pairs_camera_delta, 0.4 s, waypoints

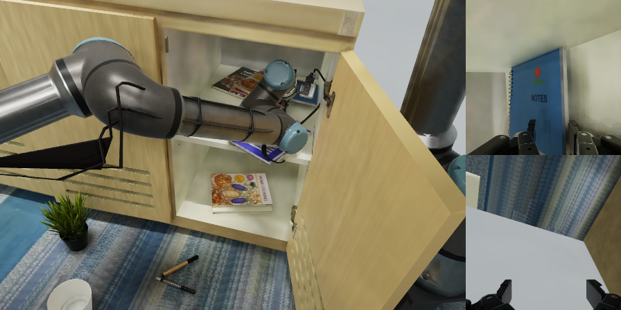R 753 -350 724, -9 39 92, -99 2 -10, 88. L 193 -209 1127, 24 -1 97, -26 96 7, 40. Camera 1006, 6 -77 -63

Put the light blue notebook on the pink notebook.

L: position x=+1 y=-14 z=-9 rotation rx=+3.3 ry=+0.9 rz=-0.7
